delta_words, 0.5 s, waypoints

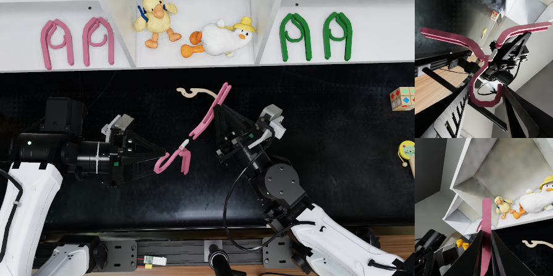R 34 647 217, -52 -8 85, 57 71 42, 11. L -88 657 120, 97 25 0, 22 -85 47, 46. Camera 891, 1 97 24, 100 -1 0

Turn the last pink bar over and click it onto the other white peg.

R left 3 up 1 away 1 tipnear 1 ccw 1 tipleft 1 close 11 L tipaway 0 close 46
